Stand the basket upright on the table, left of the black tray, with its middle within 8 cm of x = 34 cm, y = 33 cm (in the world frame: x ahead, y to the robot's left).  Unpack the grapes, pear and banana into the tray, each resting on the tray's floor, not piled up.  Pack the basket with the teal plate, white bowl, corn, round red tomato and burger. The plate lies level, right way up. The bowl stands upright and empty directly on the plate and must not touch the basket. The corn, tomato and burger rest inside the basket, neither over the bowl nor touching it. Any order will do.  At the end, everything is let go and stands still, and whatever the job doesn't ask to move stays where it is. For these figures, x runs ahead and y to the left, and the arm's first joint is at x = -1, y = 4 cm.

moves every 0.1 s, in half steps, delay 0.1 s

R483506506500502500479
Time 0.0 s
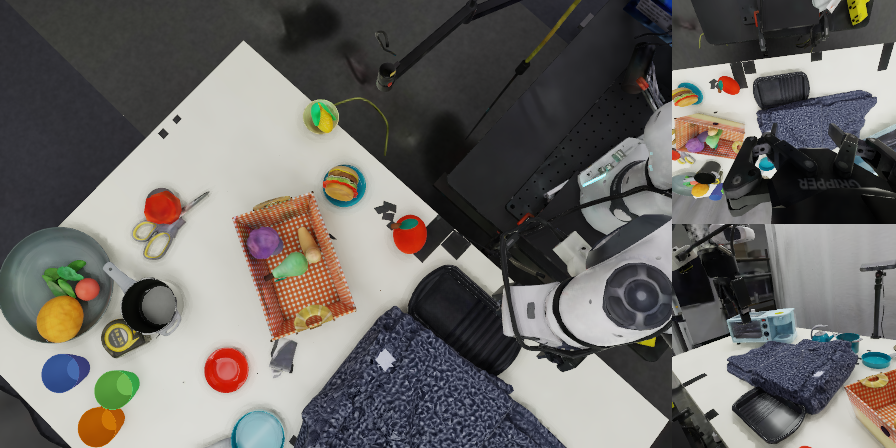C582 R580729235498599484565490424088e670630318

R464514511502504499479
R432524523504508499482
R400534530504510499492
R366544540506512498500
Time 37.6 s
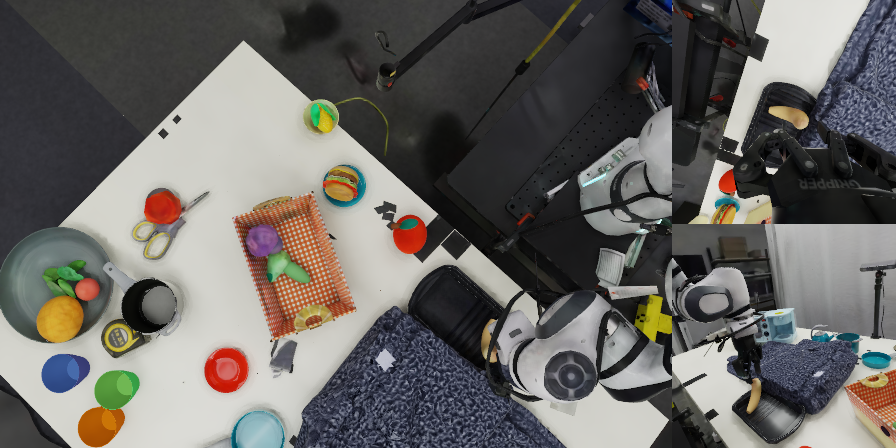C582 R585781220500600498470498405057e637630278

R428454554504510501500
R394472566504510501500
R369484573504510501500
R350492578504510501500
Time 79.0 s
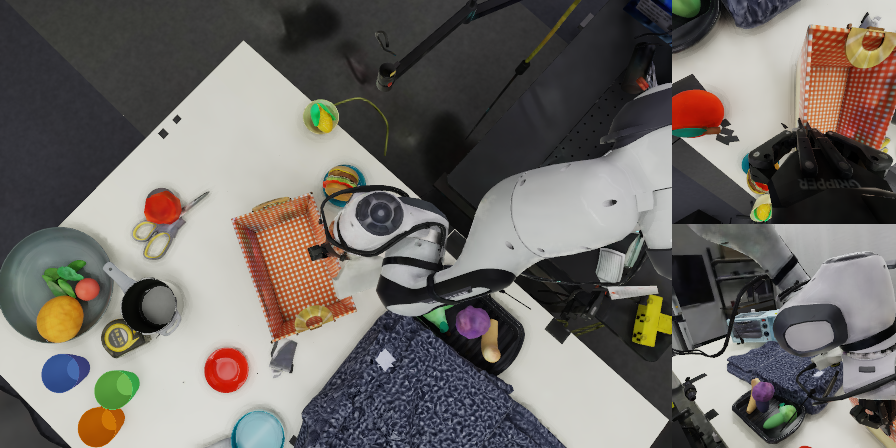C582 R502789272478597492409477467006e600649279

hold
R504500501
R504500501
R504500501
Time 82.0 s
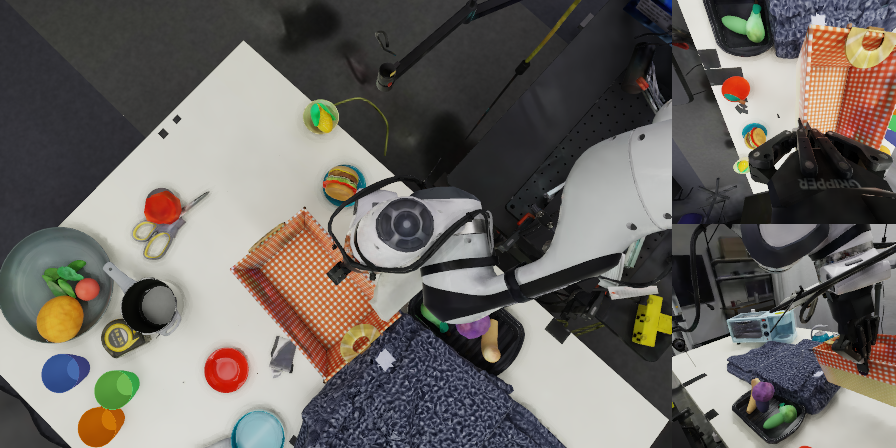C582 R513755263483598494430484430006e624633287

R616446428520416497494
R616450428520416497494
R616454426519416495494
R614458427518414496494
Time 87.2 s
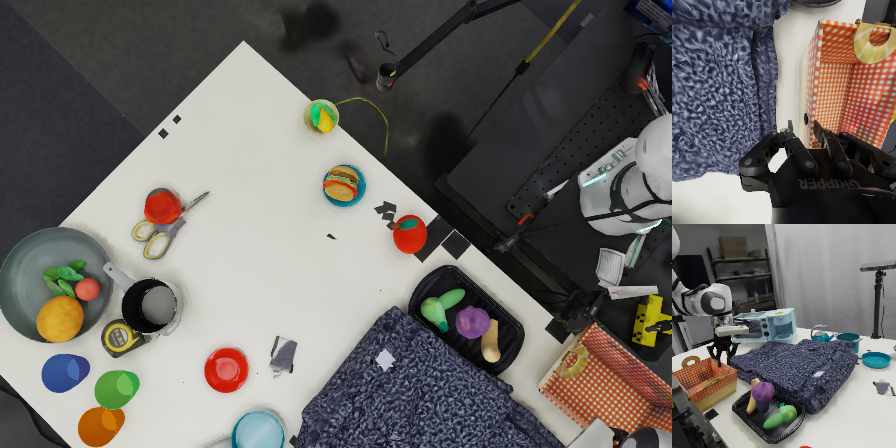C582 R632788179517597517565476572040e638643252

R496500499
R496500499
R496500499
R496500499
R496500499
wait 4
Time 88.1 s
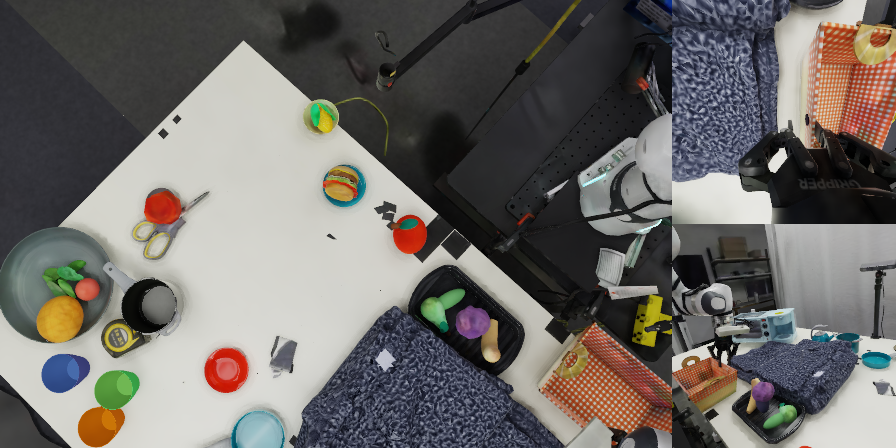C582 R632788178516597517565476572040e638643252

hold
hold
hold
hold
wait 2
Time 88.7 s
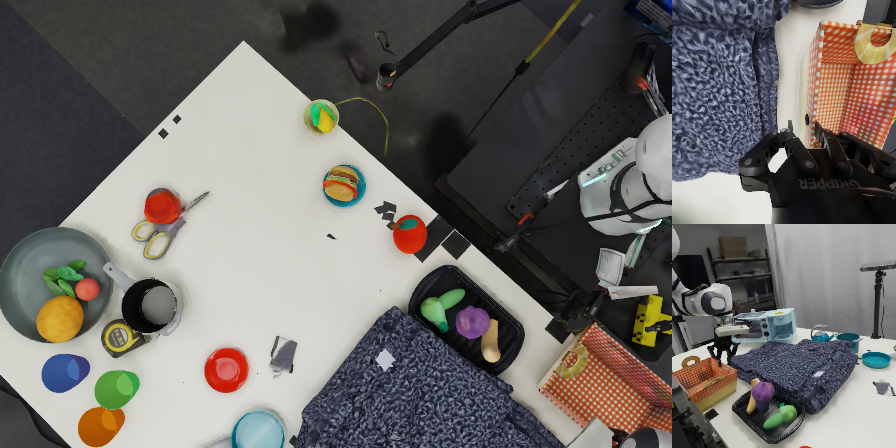C582 R632788178516597517565477572040e639643252

hold
R499480498
R499458496
R497428497503506501500
R499402503505512502500
R490396520508522504500
R481400537508530504500
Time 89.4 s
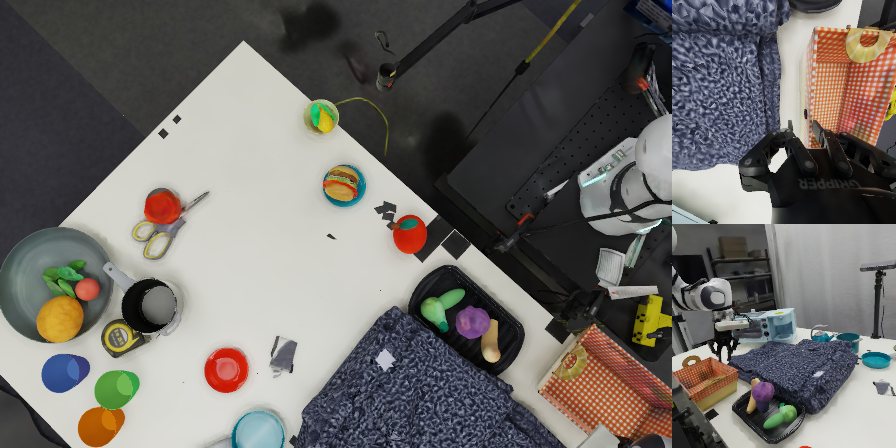C582 R631783176516597516566478571040e639641253

R458422571508542505509
R438440599511552507509
R416460633513564508506
R403470654513572508500
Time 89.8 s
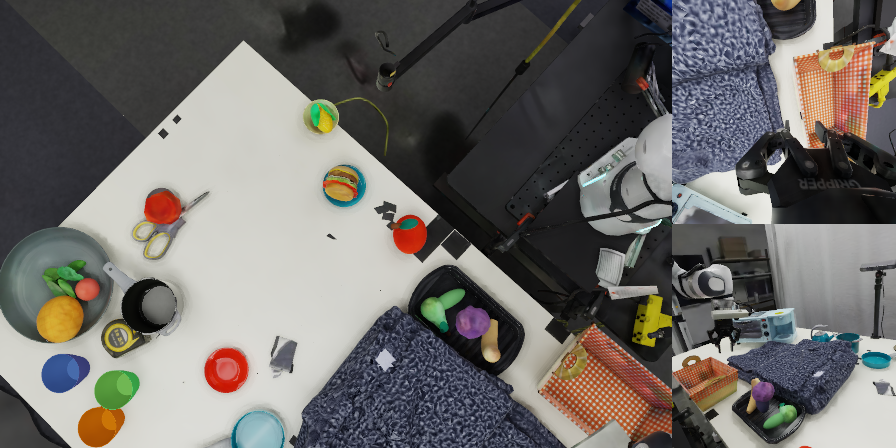C582 R623771181515598515581479555049e641636263

R396476665513576508500
R395480668512578509500
R398484665512580509500
R399486662512580510500
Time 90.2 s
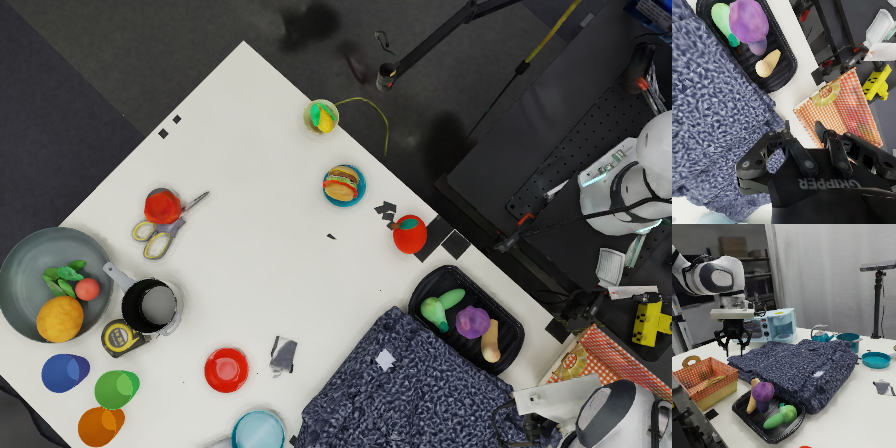C582 R605769201517597515596480520048e640631273

R400490658513580512500
R397492656514578514500
R396494655514578514500
R396494655514576514500
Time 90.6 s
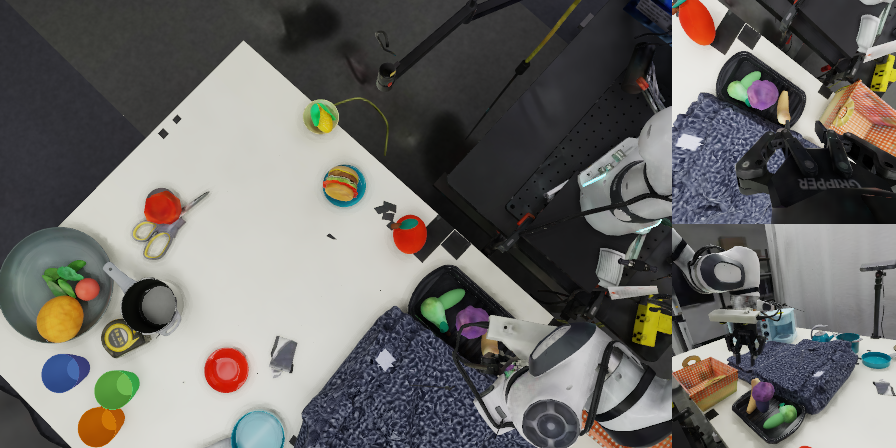C582 R588769223520597513596484478048e639629281

R396496653514576514500
R396496653513576512500
R398498652515578512500
R397500650515578512500
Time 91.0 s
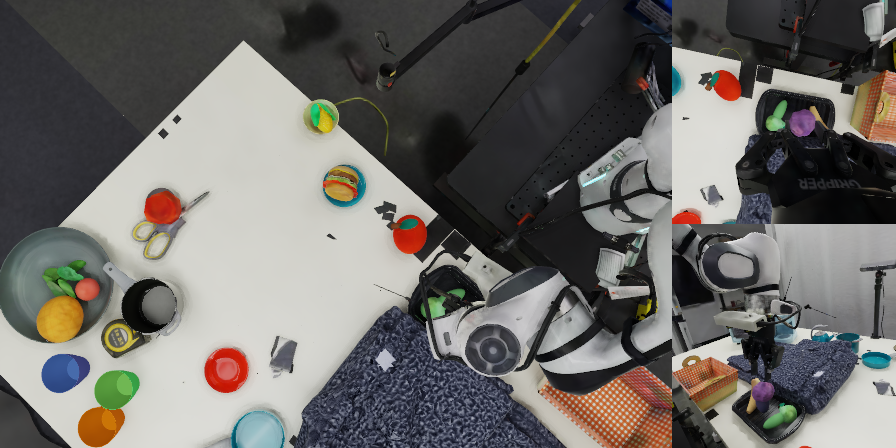C582 R573769242519597511584490446048e636629286

R394502649517578511500
R389504647518576508500
R385508646520576508500
R383512647521576505500
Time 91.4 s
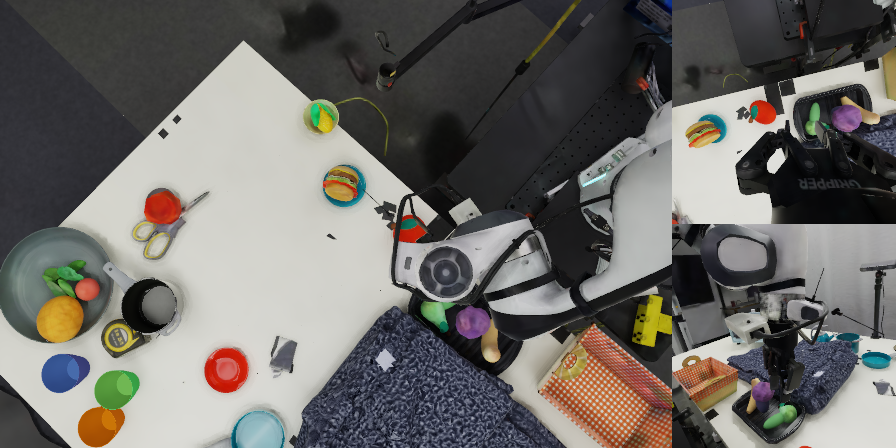C582 R556768266519598507551497414048e632630290

R386514648520578503500
R387516645520578501500
R391516644517580500500
R392518643516580498500
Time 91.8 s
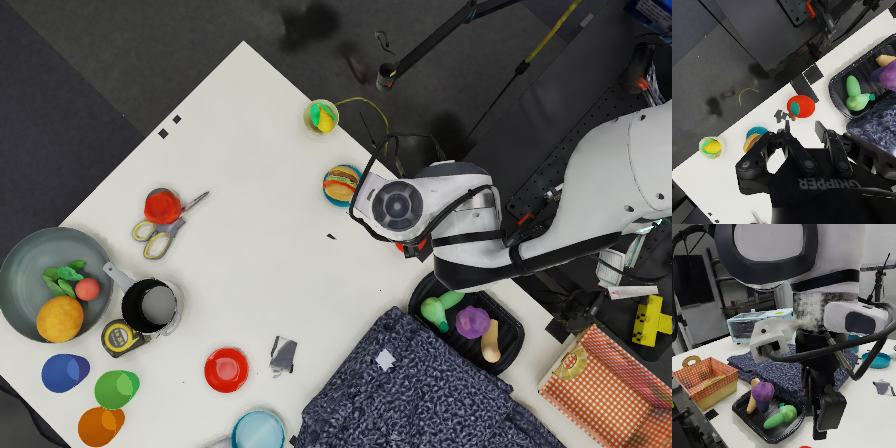C582 R538769288517598508514505401048e623633289

R394518643516580496500
R395518644516580496500
R395520644515580495500
R394522643515580495500
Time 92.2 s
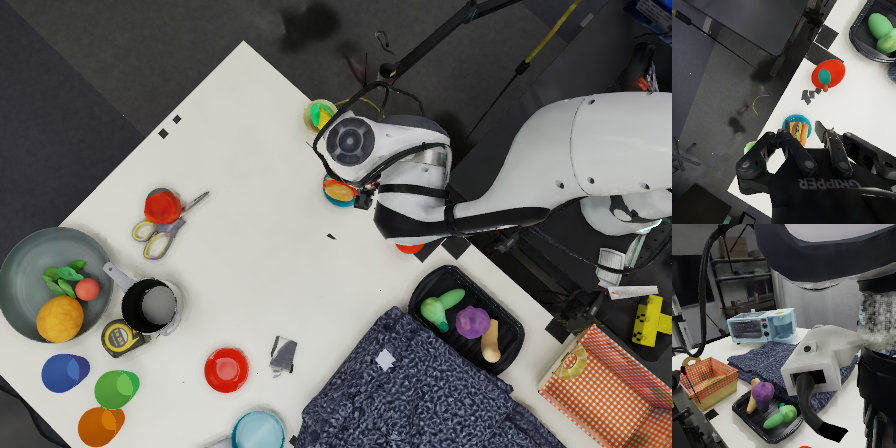C582 R522770310516598507474511404048e610640287

R394524643515580495500
R392528643515580495500
R401530632512574493500
R409532620510568492500
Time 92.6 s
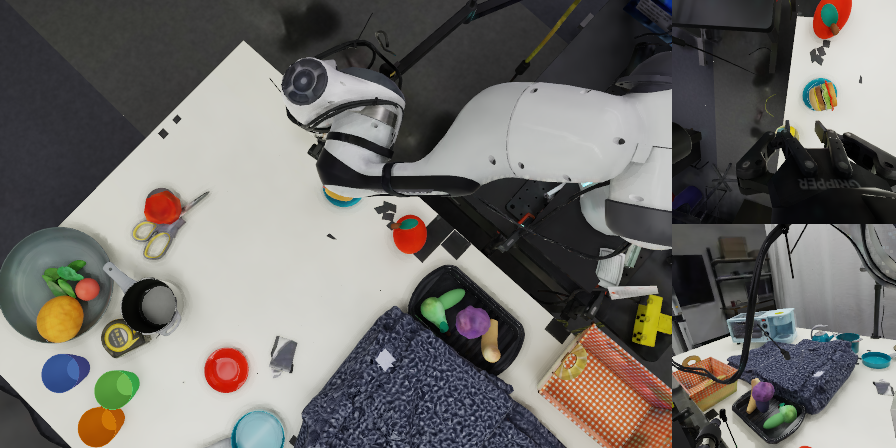C582 R506771331516598507439516423048e596651289

R428534596507556491500
R443536576505546492500
R466530546504530492500
R484522525501518491500
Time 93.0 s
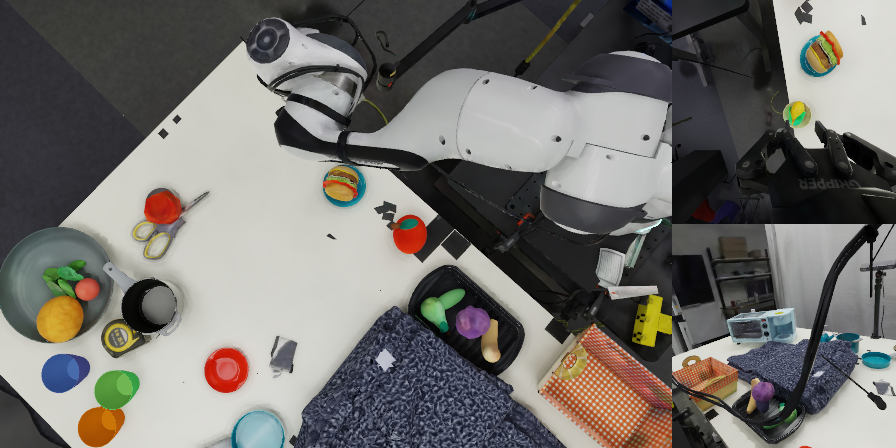C582 R495774346518598507421518442048e585664294

R499514509499512492500
R505508502497508492500
R511506502495508493500
R514508503495508493500
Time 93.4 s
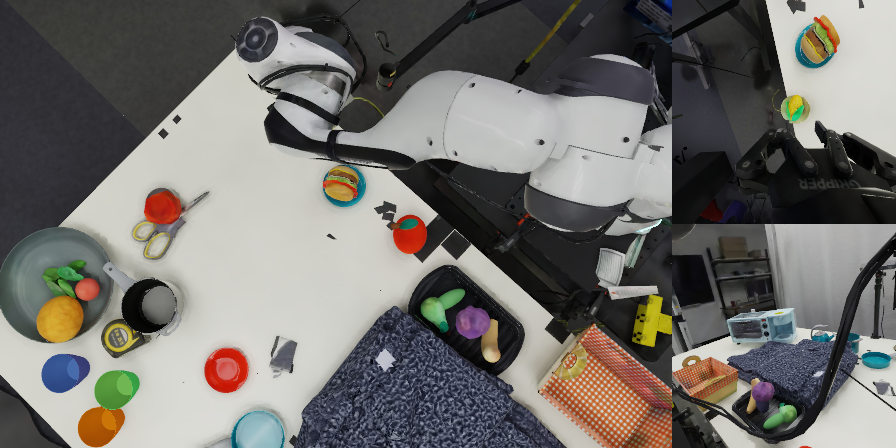C582 R492775347518598508419519445048e583668295

R517508505495508493500
R517510507497506492500
R517510507497506492500
R517510507497506492500
R517510507497506492500
R517510507497506492500
R517510507497506492500
R513508506495506493500
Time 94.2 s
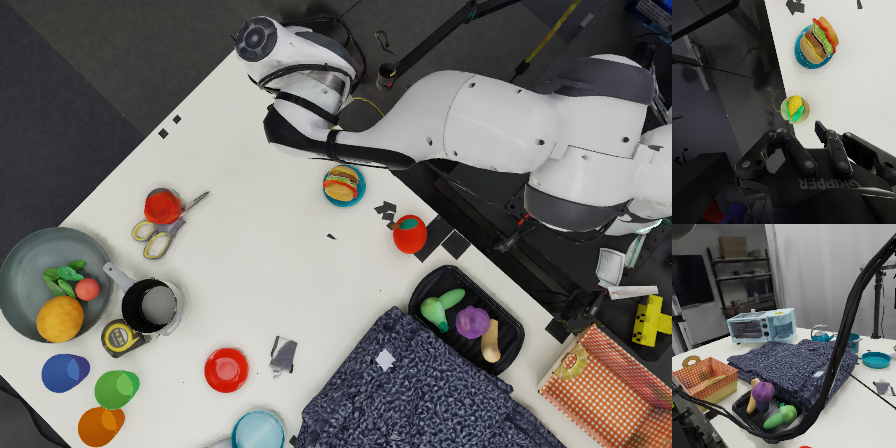C582 R492775347519598507418520446048e583668295

R508506505496504495500
R503504501
R499502496
R497502492
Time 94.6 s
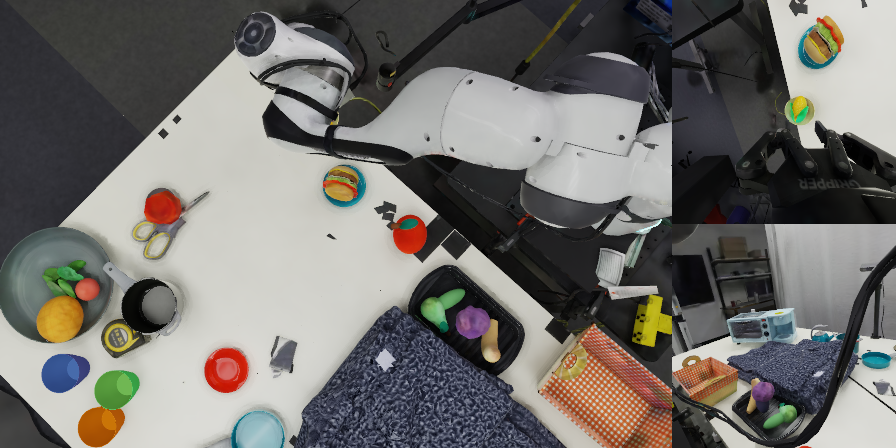C582 R494776348521597506418522448048e582669296

R497500492
R500500494
R500502494
R500502494
R500502494
R500502494
R500502494
R499520496498506501500
R496540499498512501500
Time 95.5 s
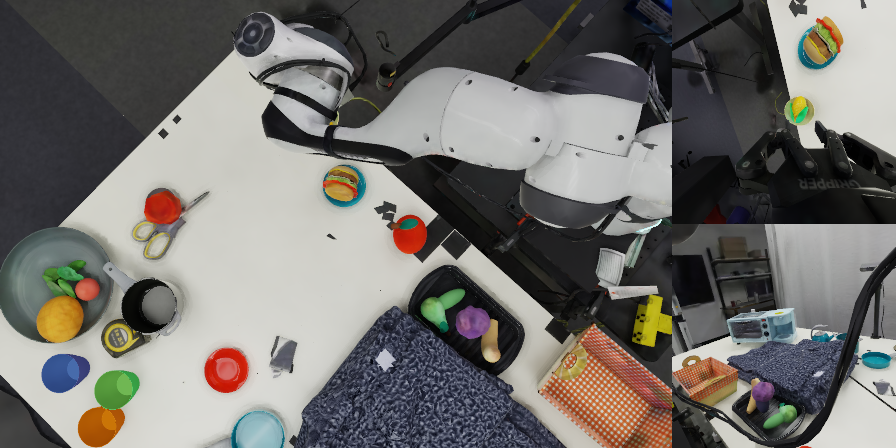C582 R494776348522597506417522448048e582670297

R499564503498512501500
R500580506500510500500
R503586509
R502586510
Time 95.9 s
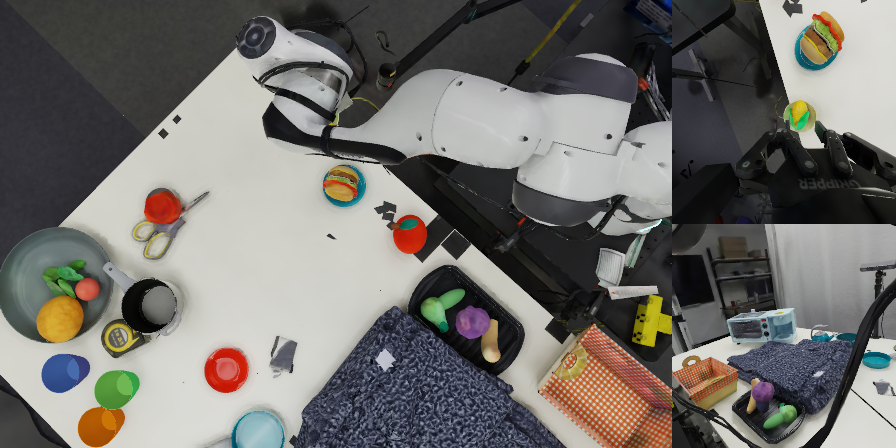C582 R496784348524597503415522452048e580673298

R498570507502500506500
R498554505502500506500
R498540505502500506500
R498532505502498506500
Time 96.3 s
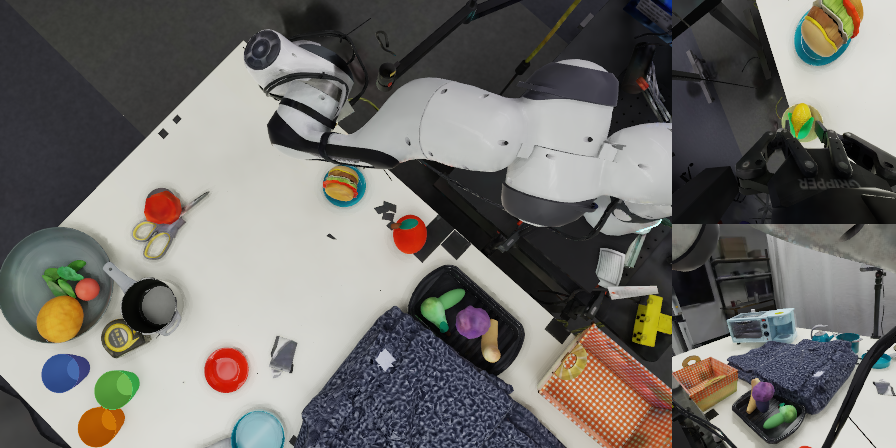C582 R497794348525597503415523453048e578678298

R498530505502498506500
R499530504502498506500
R503522503502498506500
R509512501502498506500
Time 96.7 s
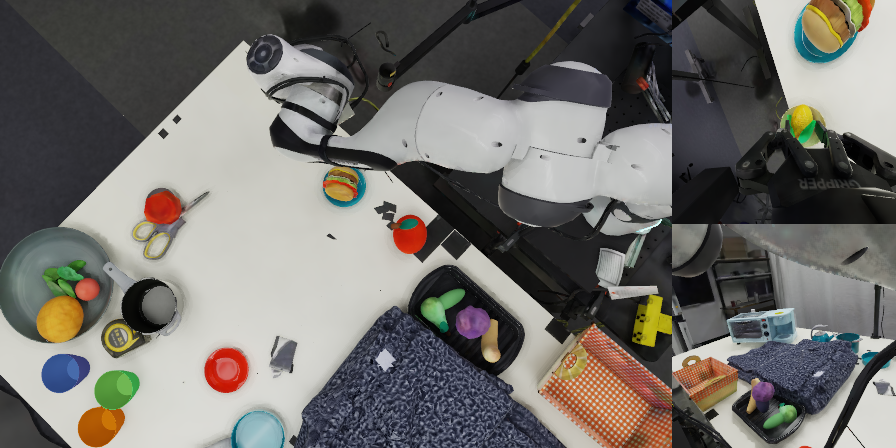C582 R497798349525597503415523453048e577680298

R508504499500498506460
R506500500500498506460
R506498498500498506460
R505498496500498506464
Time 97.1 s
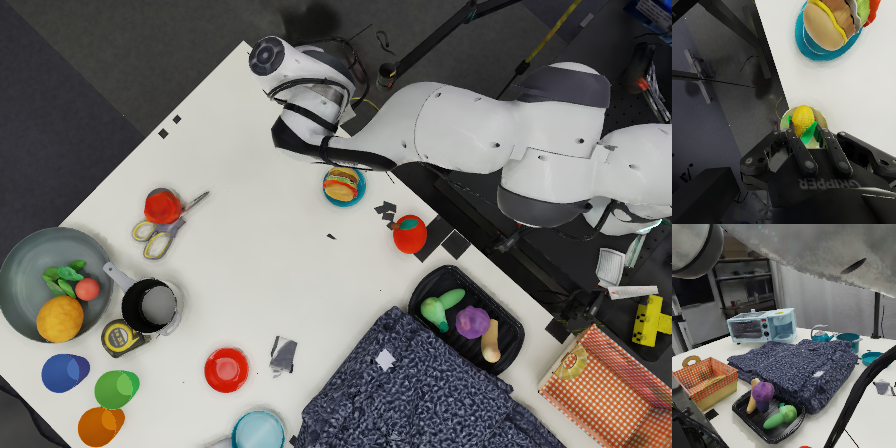C582 R498800349524597503415523454034e577680298

R505498496500498506468
R505496496500498506468
R506496498500498506468
R506496498
R506496498
R506496498
R506496498
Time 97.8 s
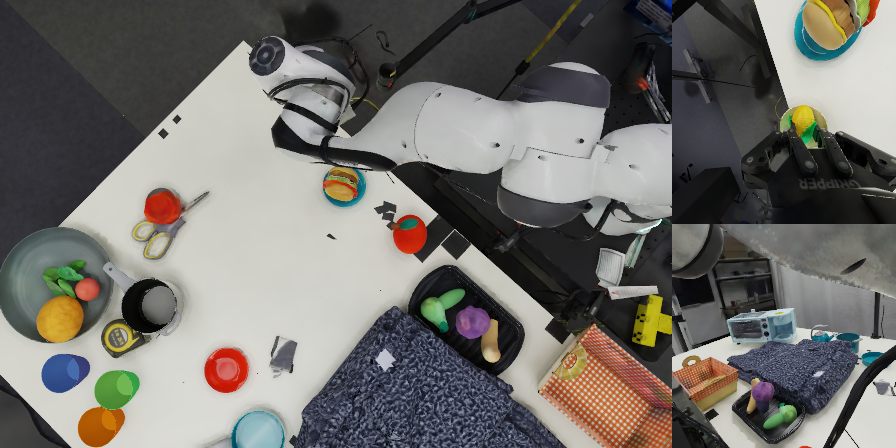C582 R498800349524597503414523454031e577680298

R509498495
R512498493
R512498493
R509498497
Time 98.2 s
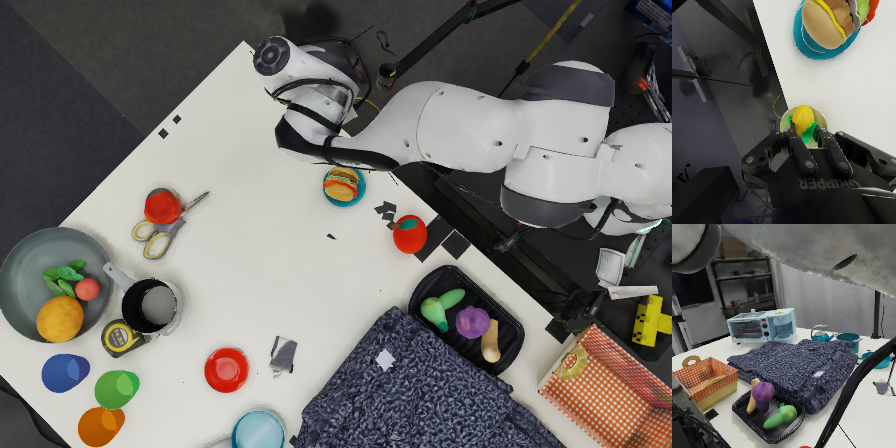C582 R497800349521598504414521454031e578678298

R506498500
R504500501
hold
hold
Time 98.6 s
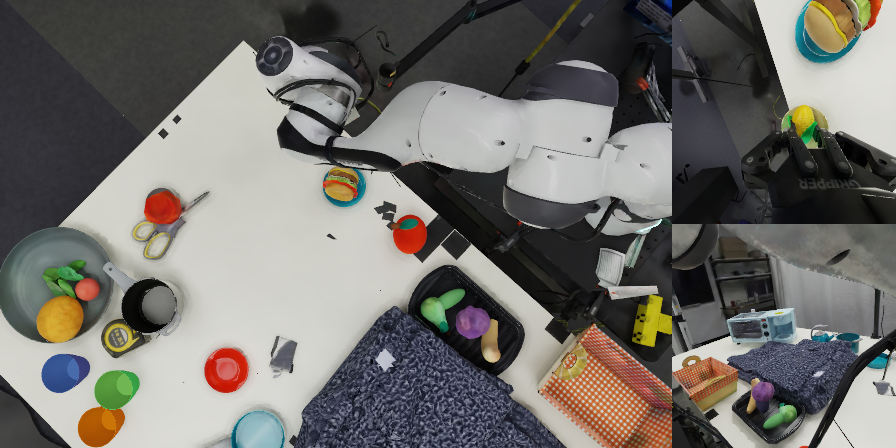C582 R498799348521598503414520453031e578677298

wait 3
R499478503
R499456503
R496430495499494498490
R497408491499490496490
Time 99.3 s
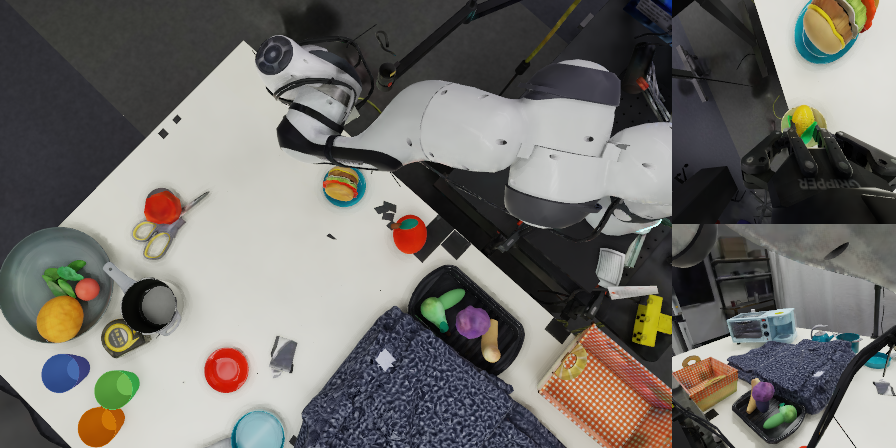C582 R498798348521598503414520453031e578677298

R520406467497484492490
R540412447497478492490
R574426416495470491490
R602436393492466490490
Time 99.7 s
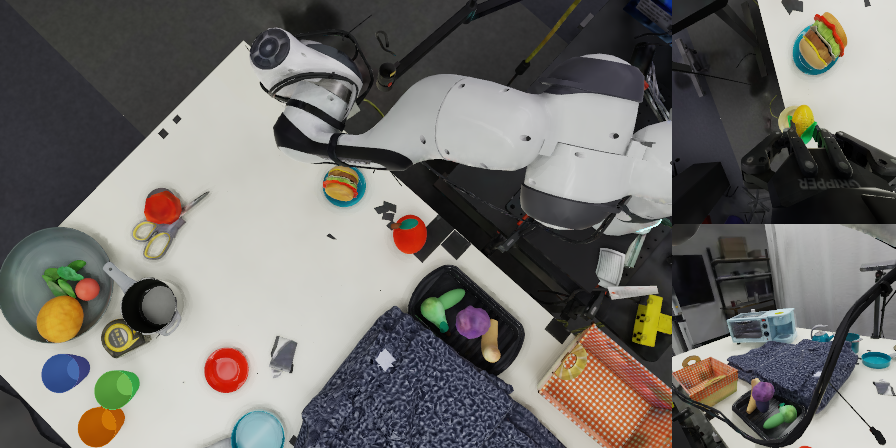C582 R496785343519598502418517445031e583668295

R623446377490460491490
R634452371492458495490
R640458370490458497490
R642460370489458500490
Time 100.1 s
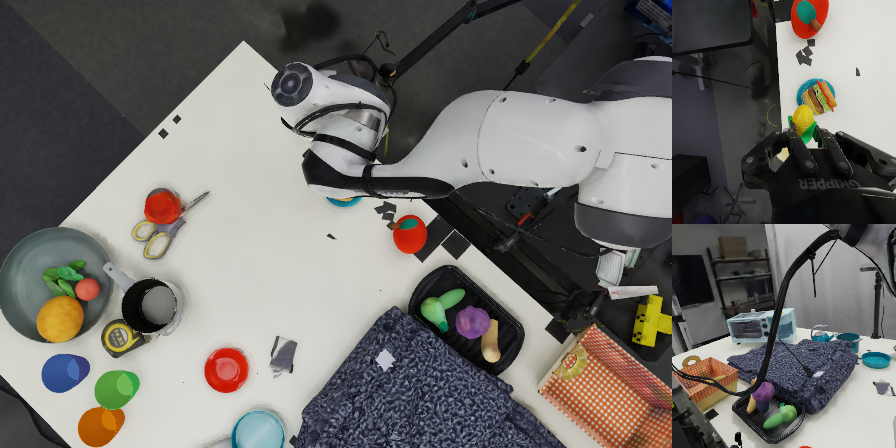C582 R510779323522597501431516430031e593654289

R641462372489456500490
R637462374488456502490
R635462374488456502490
R632462376488458502490
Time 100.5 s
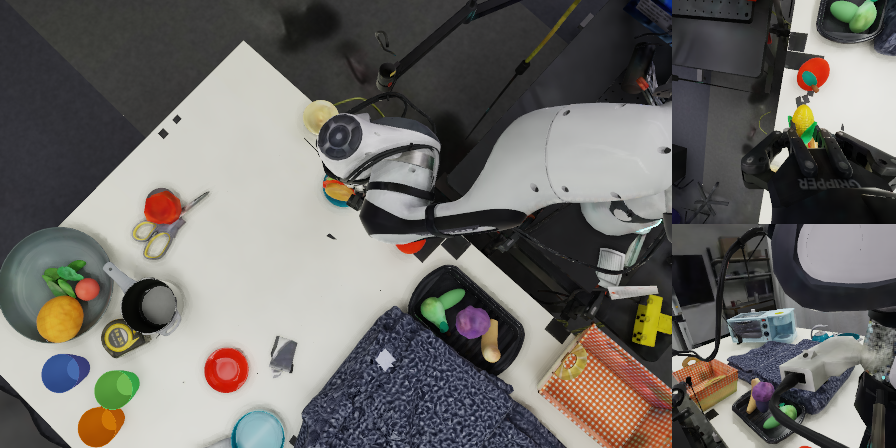C582 R530776301524597499449512415031e609641286

R628462379489458504490
R625462380487458505490
R623464383487458505490
R622464384487458505490
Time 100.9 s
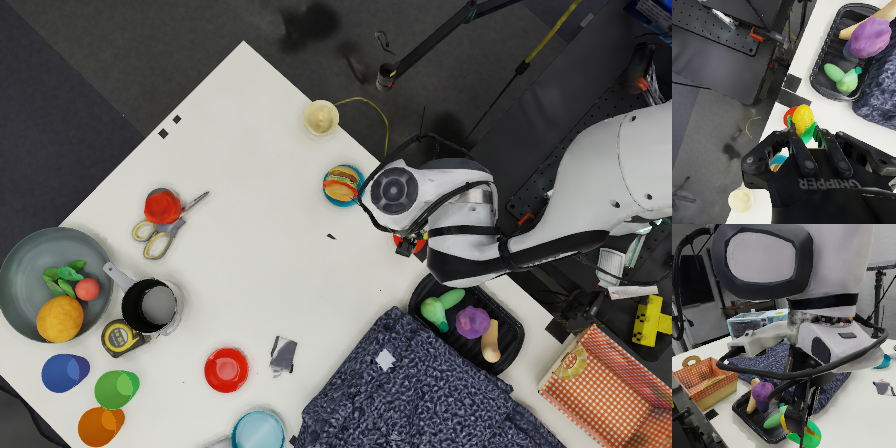C582 R549773280525597498469506405031e624632289

R620466386488458507490
R619468387488460507490
R617472388488460507490
R617474388488460507490
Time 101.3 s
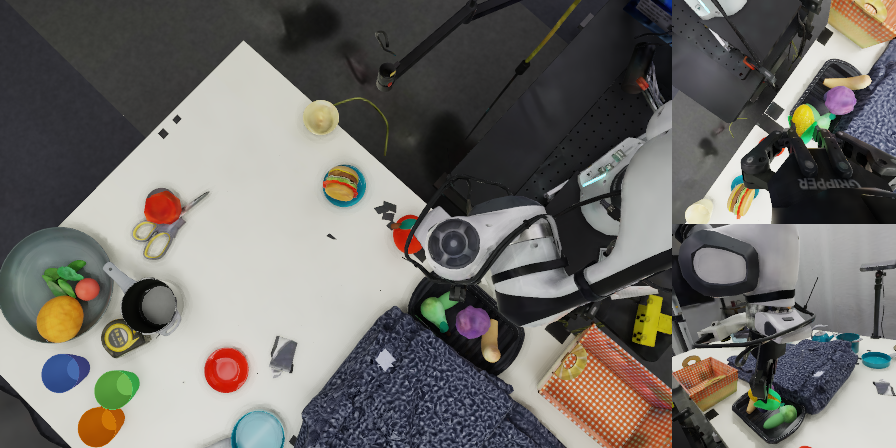C582 R569770260525597496491499400031e637628294

R616476386486460507490
R616476381485462505490
R618478379483462506490
R618480379482462504490
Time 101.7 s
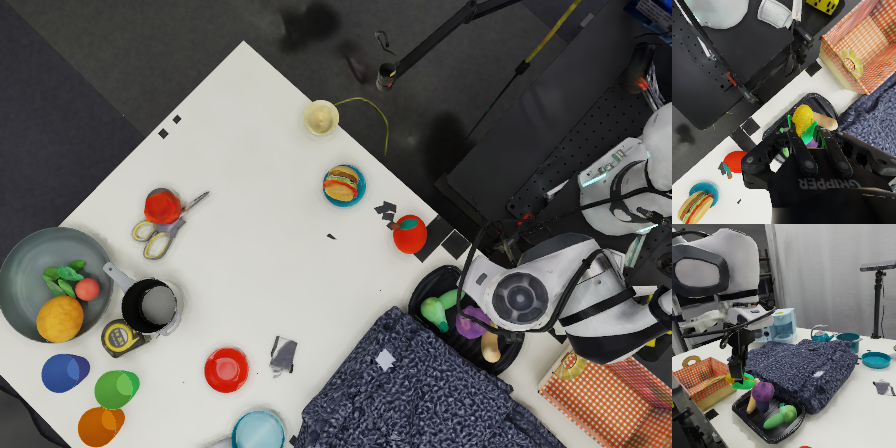C582 R589768243524597496514493401031e646626298

R620482378482462504490
R621486377482462504490
R621488377484464504490
R623488375484464504490
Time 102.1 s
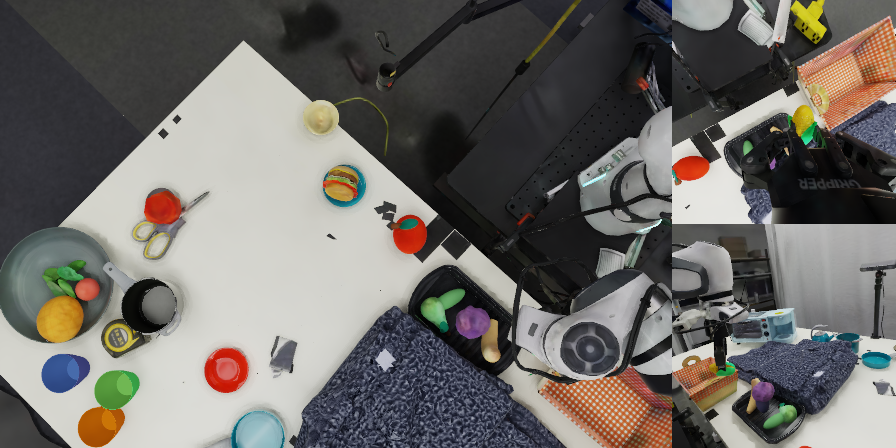C582 R610767225524597494535486407031e651626299

R623490375484462502490
R623494370484462502490
R622502368485462501490
R622510360485462501490
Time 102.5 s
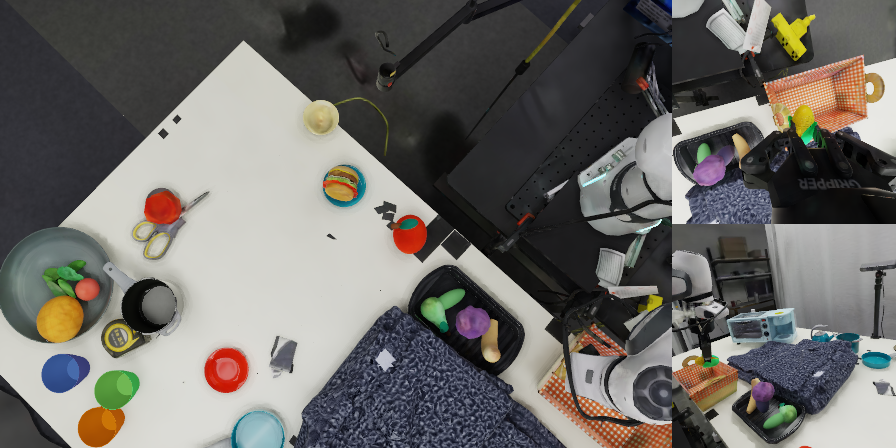C582 R631766209523597491554480418031e653626296

R610524364487464500490
R600536372489468500490
R571552396493474498490
R546560415495480498490
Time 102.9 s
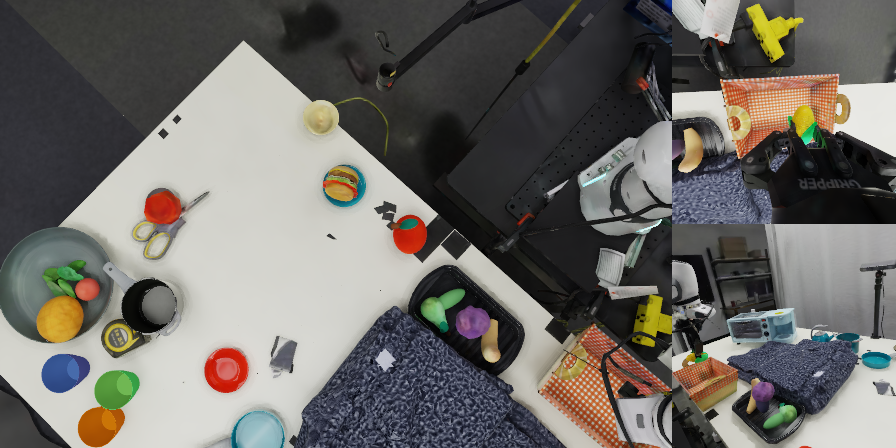C582 R647767196522597489568476431031e653627289

R520548437497490497490
R506532451
R500514460
R499504462
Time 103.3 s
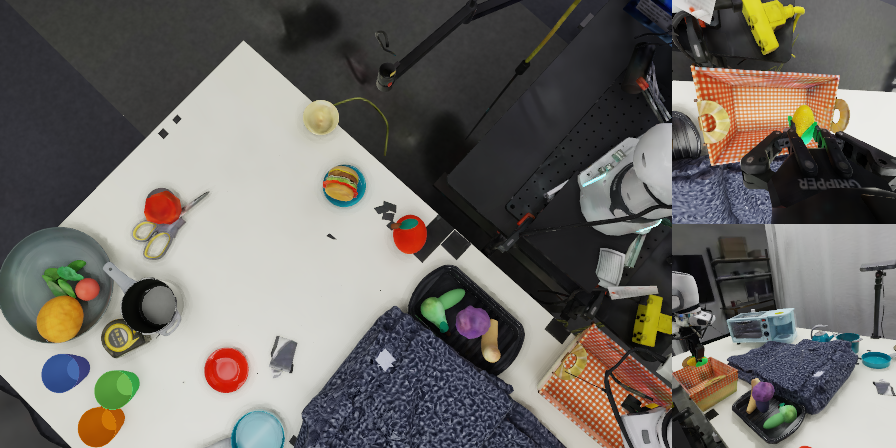C582 R653774190523597489574476438031e652629278

R500498464
R500498466
R501498468
R501500468
R501500468
R501500468
R501500468
R501500468
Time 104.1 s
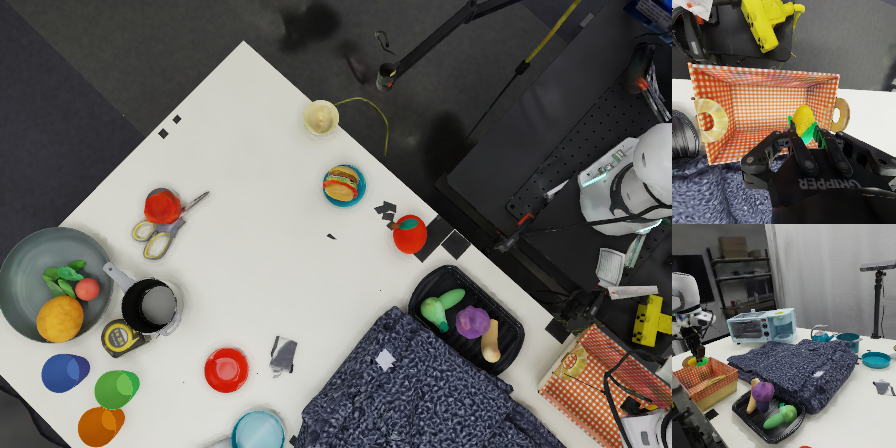C582 R653774190523597489574476438031e652629277

R501500472
R500504481
R499504492
hold
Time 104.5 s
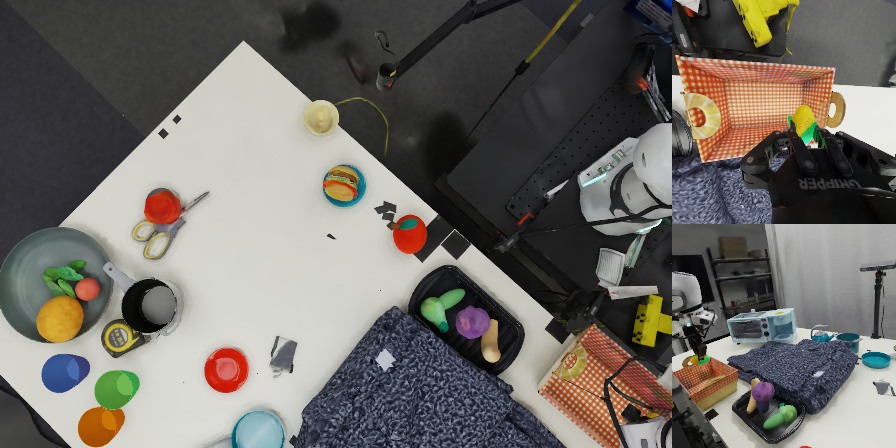C582 R653774186524596488573474437031e651630274

hold
hold
hold
R500514494
R501530485
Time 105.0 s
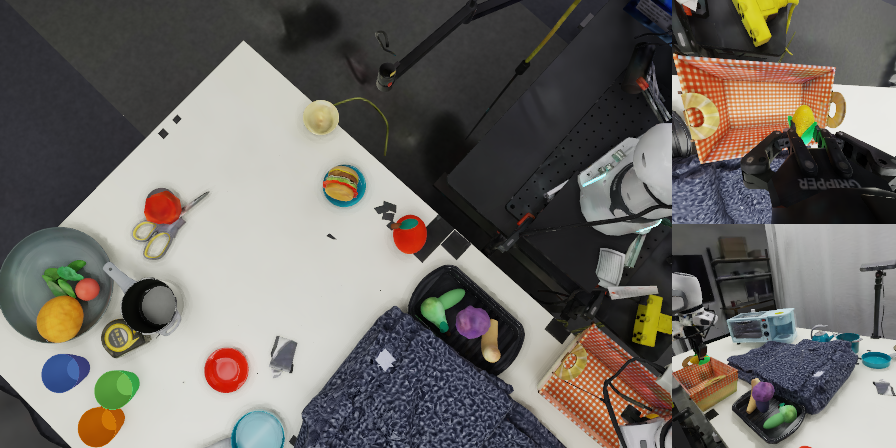C582 R653775185524596488573474437031e651630273

R504552477
R507572472
R514584474
R516590475
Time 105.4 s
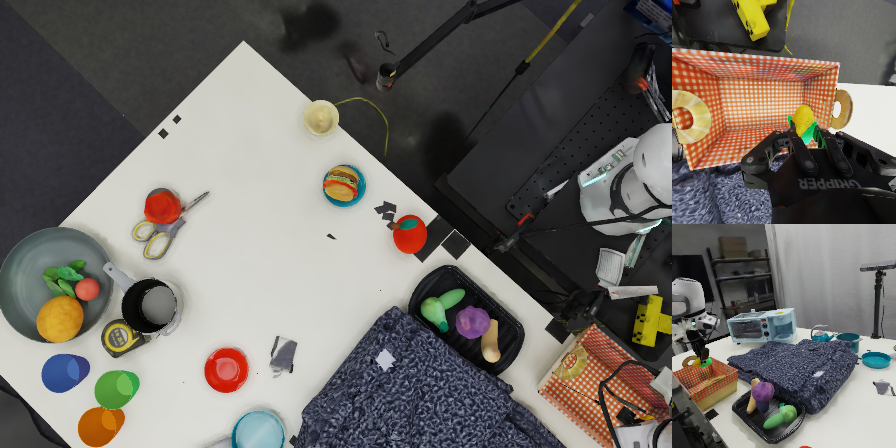C582 R653780184525596488573474437031e650633267

R519586476
R518580479
R514562480
R511548483
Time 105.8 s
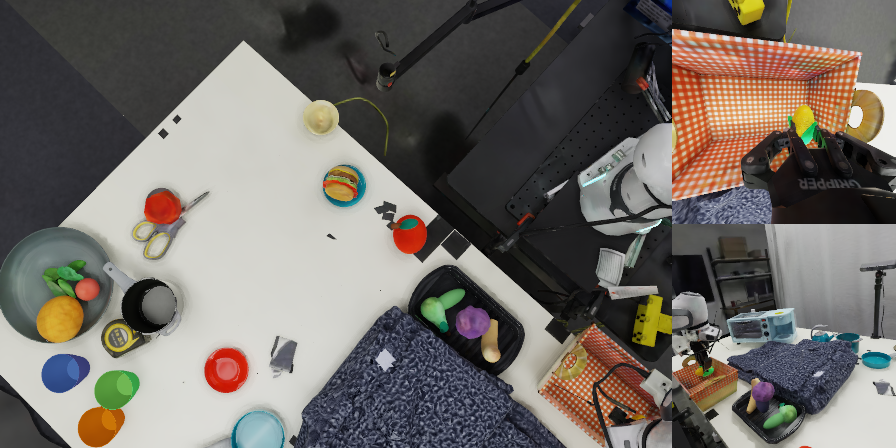C582 R656792182524596489573474437031e649638256

R507536485
R505530485
R504528488
R504528488
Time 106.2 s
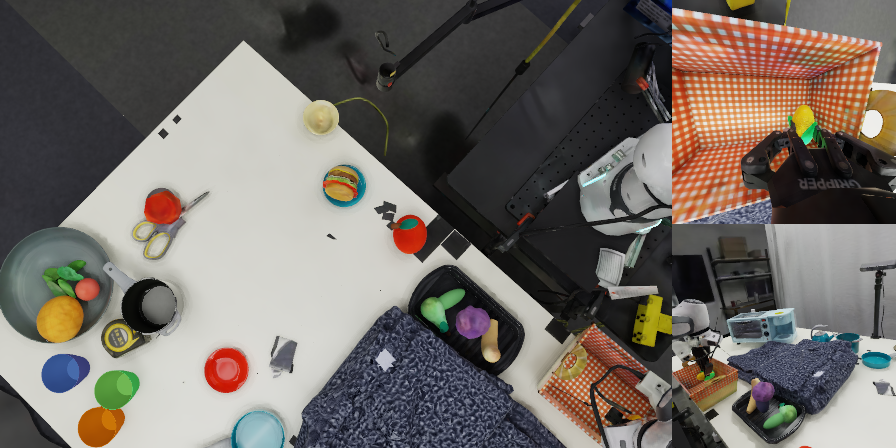C582 R657798180524596489573475437031e648642250

R504520494
R502510499
R500504500498502501514
R499498498498502501514
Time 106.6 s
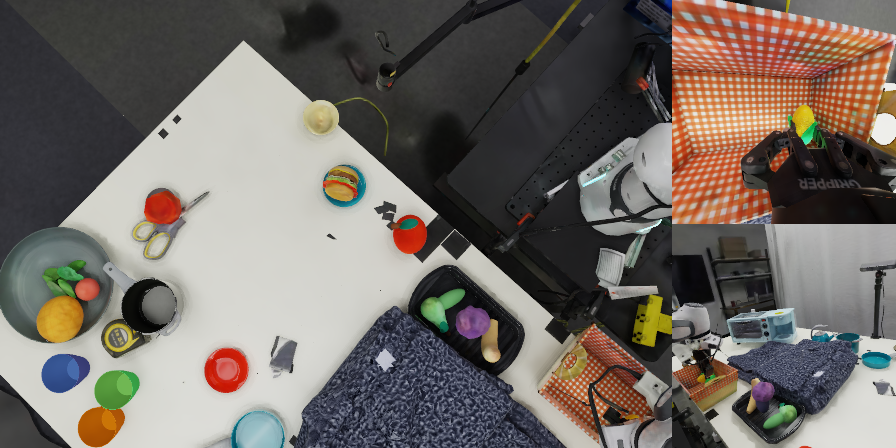C582 R658801180524596489573475437031e647644248

R499496498498500501514
R499496498498500501509
hold
hold
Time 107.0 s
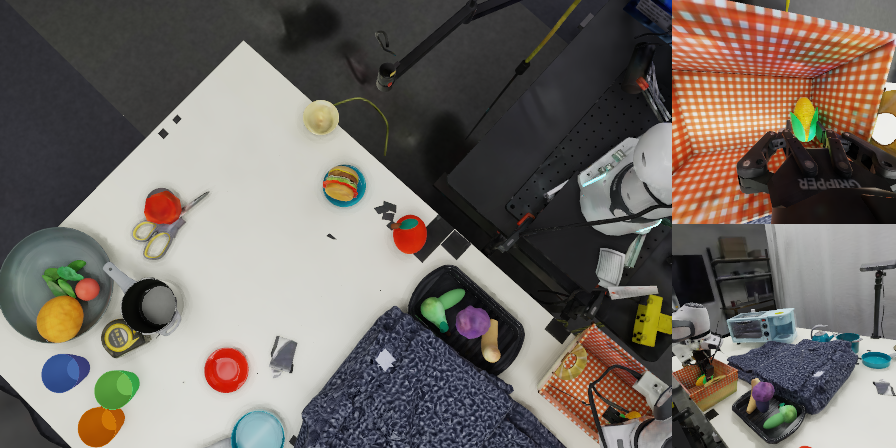C582 R658801180524596489573475437045e647644247

hold
hold
hold
hold
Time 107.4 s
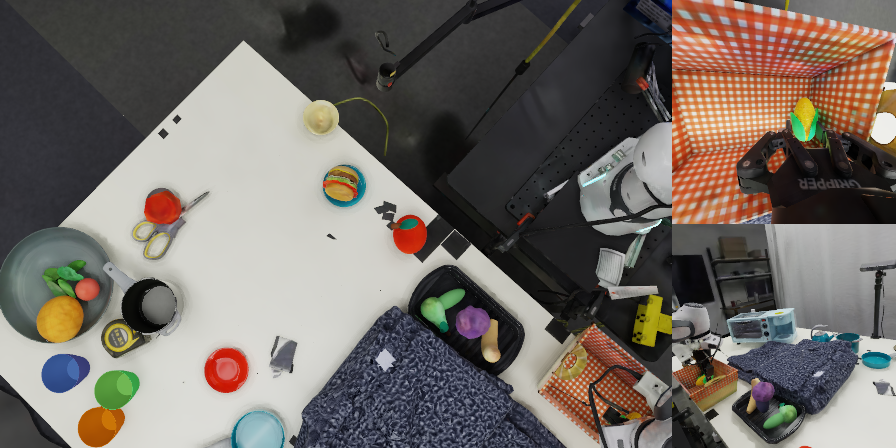C582 R658801180524596489573474437046e647644247

hold
hold
hold
R501500504
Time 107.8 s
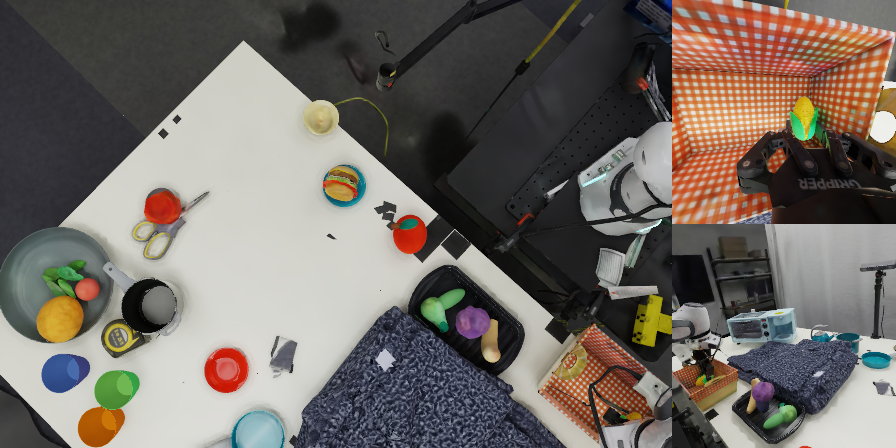C582 R658801179524596488573474437046e647644248

R501500504
R499500504
R499500504
R499500504
R499500504
R499500504
R499500504
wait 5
R494478502
R489458506
R482430509
R478406515
R480392520506506498500
